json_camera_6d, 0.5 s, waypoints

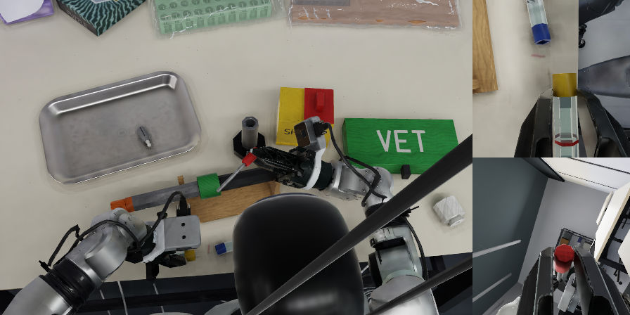R 30 -6 826, -91 -30 -27, -34 19 92, 14. L -91 167 881, 50 38 78, 10 87 -48, 18. Camera 908, 0 -48 -87
{"right": {"position": [0.030, -0.006, 0.826], "rotation": [0.221, -0.935, 0.279, -0.339, 0.195, 0.921], "gripper": 0.014}, "left": {"position": [-0.091, 0.167, 0.881], "rotation": [0.860, -0.320, -0.397, 0.101, 0.870, -0.483], "gripper": 0.018}}

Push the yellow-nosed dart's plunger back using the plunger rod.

{"right": {"position": [-0.016, -0.092, 0.824], "rotation": [0.202, -0.978, 0.048, 0.071, 0.064, 0.995], "gripper": 0.000}, "left": {"position": [-0.107, 0.048, 0.855], "rotation": [0.521, -0.663, -0.538, 0.489, 0.748, -0.449], "gripper": 0.000}}
